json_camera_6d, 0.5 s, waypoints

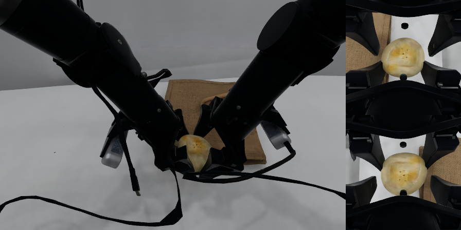R 59 68 331, -41 70 58, 1 -63 78, 90. L 22 73 335, 51 67 55, 2 63 -78, 64. Camera 393, -5 -77 -63
{"right": {"position": [0.059, 0.068, 0.331], "rotation": [-0.912, -0.327, -0.249, 0.013, -0.630, 0.777], "gripper": 0.090}, "left": {"position": [0.022, 0.073, 0.335], "rotation": [0.862, -0.405, -0.305, 0.018, 0.627, -0.779], "gripper": 0.064}}

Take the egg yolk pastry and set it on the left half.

{"right": {"position": [0.082, 0.062, 0.326], "rotation": [-0.912, -0.327, -0.249, 0.013, -0.629, 0.777], "gripper": 0.095}, "left": {"position": [-0.005, 0.071, 0.343], "rotation": [0.861, -0.409, -0.301, 0.024, 0.625, -0.780], "gripper": 0.057}}
